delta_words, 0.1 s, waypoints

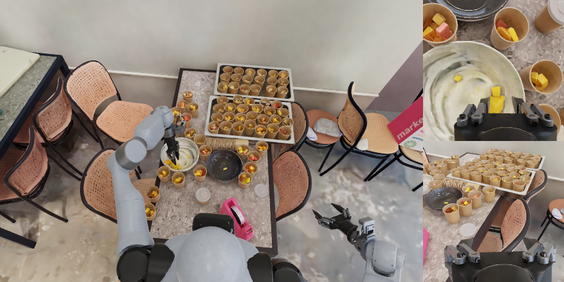R 486 1037 369, -24 60 76, 95 -1 31, 90. L -164 1223 687, 14 95 -28, -26 -24 -94, 40. Camera 1298, 2 83 56, 100 -2 0

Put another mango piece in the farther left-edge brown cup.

L right 6 down 13 near 4 ccw 3 tipright 1 close 5
